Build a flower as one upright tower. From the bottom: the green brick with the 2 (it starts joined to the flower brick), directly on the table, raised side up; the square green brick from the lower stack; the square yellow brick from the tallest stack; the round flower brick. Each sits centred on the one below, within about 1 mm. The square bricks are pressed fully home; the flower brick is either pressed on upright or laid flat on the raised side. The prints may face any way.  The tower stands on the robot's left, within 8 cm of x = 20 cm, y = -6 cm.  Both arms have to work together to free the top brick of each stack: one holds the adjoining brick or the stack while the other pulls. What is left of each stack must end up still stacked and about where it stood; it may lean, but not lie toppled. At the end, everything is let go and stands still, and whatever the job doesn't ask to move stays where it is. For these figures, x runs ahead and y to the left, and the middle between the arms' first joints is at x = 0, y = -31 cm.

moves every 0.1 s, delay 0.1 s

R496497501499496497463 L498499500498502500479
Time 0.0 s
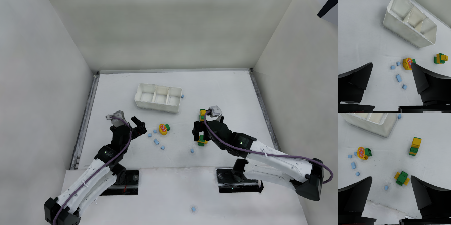C559 R537700354473557577596510526094 L450708355506542590591461512095

R493494503499492495463 L495498500495504501479
R487490506498486491467 L492496501492507502460
R481483509498481490493 L491492501490510502473
R477483510498476488500 L493485502489514502480
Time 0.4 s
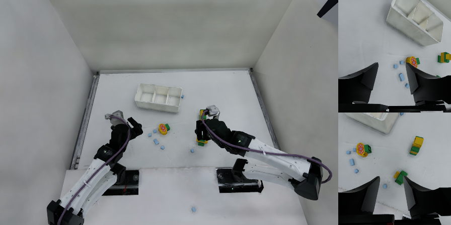C559 R536700354471561574594506532055 L447711355505549587592463515059

R475488508498473487500 L495484501489517501500
R475492506498472486500 L495487500487520502500
R475494507498471486500 L494491498485523502500
R474496508498471486500 L493492498484524502500
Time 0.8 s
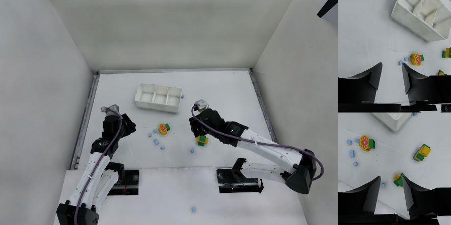C559 R528699357465569563585495552053 L442709356511561578593467513049

R475498508498472487500 L492492498484525502500
R475500508498472487500 L492493497484526501500
R475501508498472487500 L491493497485526501500
R476502509498472487500 L490495496485525501500
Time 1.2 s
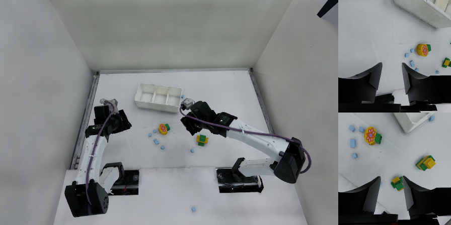C559 R519702360462578549566486574053 L435710356522579557595470504049

R476503509498472487500 L489495496485525501500
R477505508498472487500 L488496496485524501500
R478506508498472487500 L487499496485523501500
R479507507497473487500 L489499494487520501500
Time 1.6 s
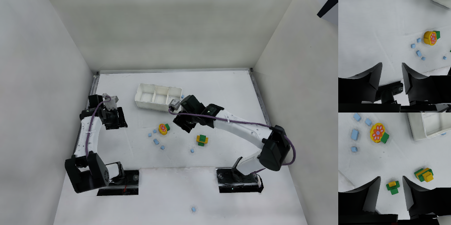C559 R512706363463585536544482588053 L429712356530588536595471492049

R480508507497473487500 L491498494489517500500
R481508506497475488500 L495495494494512499500
R483509505497476488500 L498492496497508499500
R484509503497477489500 L500491497500505498500
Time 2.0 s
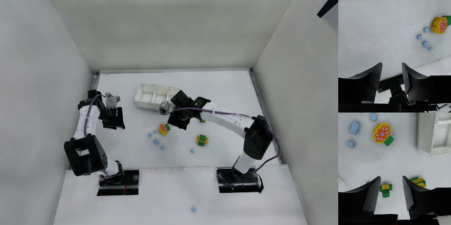C559 R506710366467590527525480595053 L426713355533592523594470484049

R484509502497477490500 L501489499501503498500
R484509500497478490500 L500490501502502498500
R484508499497479490500 L501490502502502498500
R485508498497480491500 L501491502502501498500
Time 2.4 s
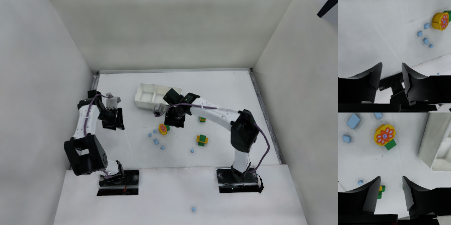C559 R502715368473594519505481598053 L426713354533592522594470482049

R486508498496481491500 L502494501
R488509497496482492500 L502497500
R488509498496483492500
R488510497496483492500
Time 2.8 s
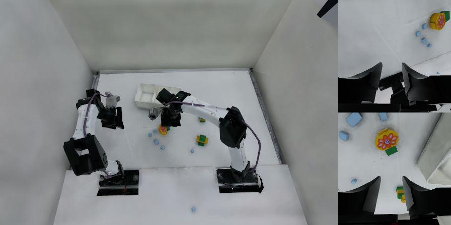C559 R498719370479597513489484598053 L426711355535591522593469480049

R488510496496483492500
R488511496496483491500
R490512496496483491500
R491512497496484491500
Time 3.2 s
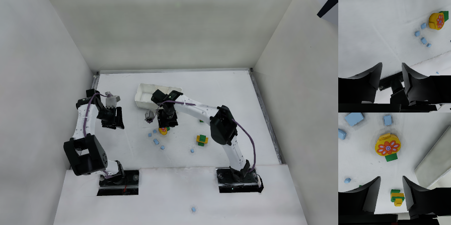C559 R494723371484598508475488596053 L427711355535591522593469480049

R494511496497485492500
R496508496497487493500
R498504494498490494500
R497502495498491495500
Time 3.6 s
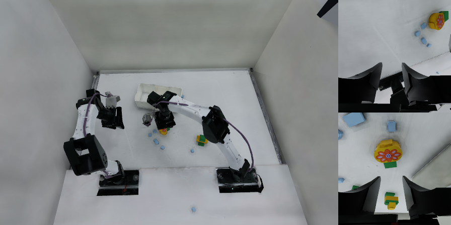C559 R491728371489599504463492592053 L427711355535591522593469480049

R497503495498492495500
R497504496498492495500
R497506496498492495500
R499505495498493495500
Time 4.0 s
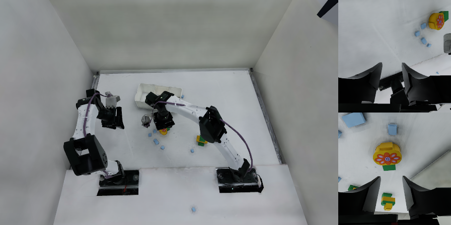C559 R489730371491600503459494591053 L427711355535591522593469480049

R499501495499494496500
R500499494499495497500
R500497494500496498500
R500497495500497498500
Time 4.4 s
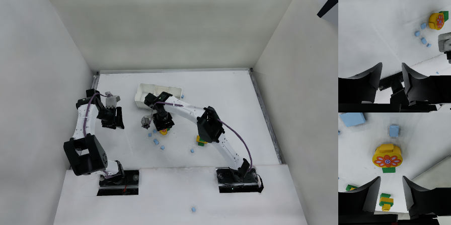C559 R489732371494600502456495589053 L427711355535591522593469480049

R500497495500497498500
R500497495499497498500
R500497497
hold
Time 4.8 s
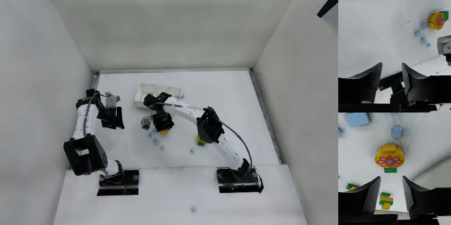C559 R489730370495600502453496588053 L427711355535591522593469480049

hold
R501503500
R500502500
R500501501
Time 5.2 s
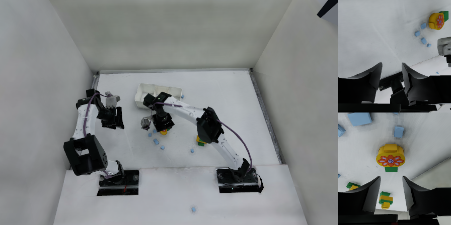C559 R489731370496600501452497588053 L427711355535591522593469480049

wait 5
R501504502501501501500
R503510502
R504516502
R504517503501502502500
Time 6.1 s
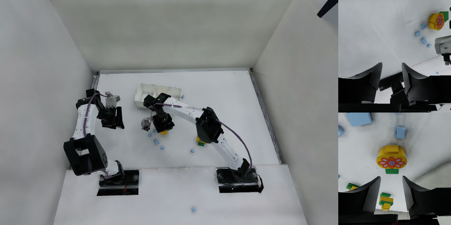C559 R491735369498600499452500588053 L426711355535591523593469480049

R501512506502502503500
R498510506503502504500
R497503506503501504500
R498500505502501503500
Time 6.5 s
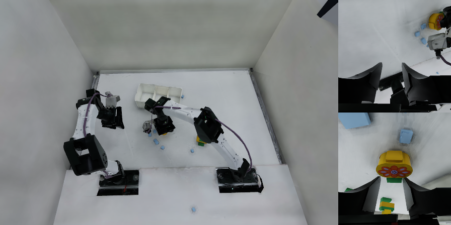C559 R491740368498600499452500588053 L426711355535591523593469480049

R499496504502501503500
R499495504502501502500
R500495503
R501494503
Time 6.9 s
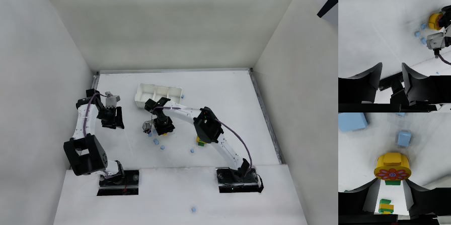C559 R490740369497600500452499588053 L426711355535591523593469480049

R501495503501501502460
R501494502501501502460
R500493502501501502460
R499494502501501501469
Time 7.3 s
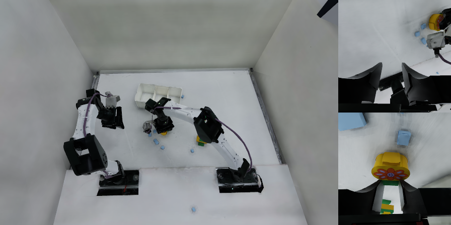C559 R491741369497600500453498588032 L426711355535591523593469480049

R499495501501500501469
R499497500500500501469
R499498500
hold
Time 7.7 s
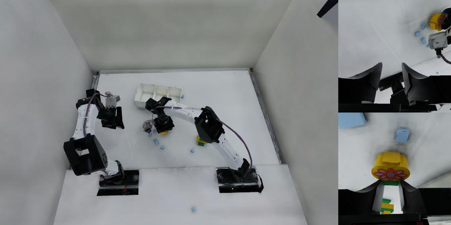C559 R491739370496600501453497588032 L426711355535591523593469480049

R498488500500501501490
R497476499500501502490
R486468497499504509490
R478463494498507516490
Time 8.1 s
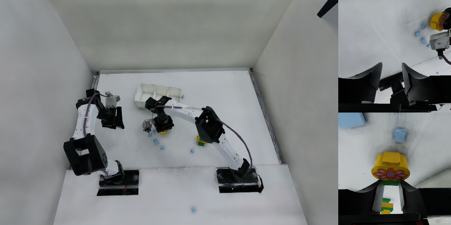C559 R489736371493600503453494588032 L426711355535591523593469480049

R470468490495510521490
R464475487494511525490
R459486487493512527490
R457495486492512527490
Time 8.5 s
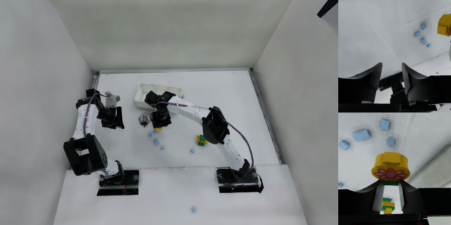C559 R482725368474597502463488592032 L426711355535591523593469480049

R452497488493512529490
R448496490494512530490
R447495492495511531490
R445492492496510531490
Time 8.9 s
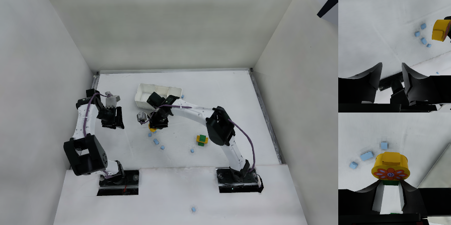C559 R475726366457590501477488596032 L426711355535591523593469480049

R445492491496509530490
R447492490497508529490
R450491491497507527490
R453491492498506526490
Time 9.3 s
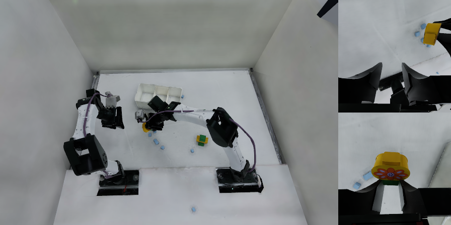C559 R466726364439579504490487599032 L426711355535591523593469480049

R456489493498505525490
R458489493499505524490
R461488493499504522490
R463488493500504521490
